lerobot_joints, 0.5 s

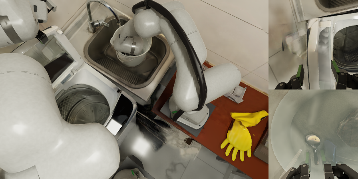R joints -26 74 8 -99 36 171 -21, 509 -412 -165, 9 21 -97, -59 -78 -22, 27. L joints -20 20 -5 -90 11 125 62, 675 -28 444, 29 0 -96, -96 0 -29, 66. Camera 98 56 1052, 17 -23 -96, -80 -60 0
{"right_j1.pos": -26.2, "right_j2.pos": 73.7, "right_j3.pos": 7.9, "right_j4.pos": -98.8, "right_j5.pos": 36.0, "right_j6.pos": 170.9, "right_j7.pos": -21.1, "right_grip.pos": 30, "left_j1.pos": -20.1, "left_j2.pos": 20.1, "left_j3.pos": -5.3, "left_j4.pos": -89.6, "left_j5.pos": 10.5, "left_j6.pos": 124.6, "left_j7.pos": 61.6, "left_grip.pos": 75}

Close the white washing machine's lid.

{"right_j1.pos": -27.9, "right_j2.pos": 59.5, "right_j3.pos": 8.3, "right_j4.pos": -113.8, "right_j5.pos": 37.5, "right_j6.pos": 171.9, "right_j7.pos": -22.5, "right_grip.pos": 30, "left_j1.pos": -19.8, "left_j2.pos": 23.4, "left_j3.pos": -5.1, "left_j4.pos": -90.5, "left_j5.pos": 11.1, "left_j6.pos": 128.9, "left_j7.pos": 61.3, "left_grip.pos": 75}
